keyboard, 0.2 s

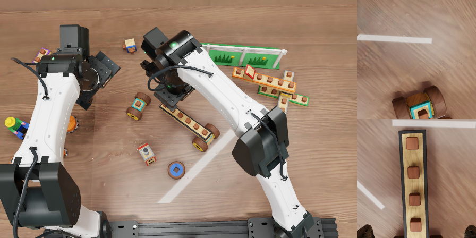R -7 773 334, -3 100 2, 68 1 73, 59. L -213 744 365, 5 94 35, 64 -30 71, 93. Camera 903, 0 94 33, 100 0 0

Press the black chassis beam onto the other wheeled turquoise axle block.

R> x1 L> f1 x1
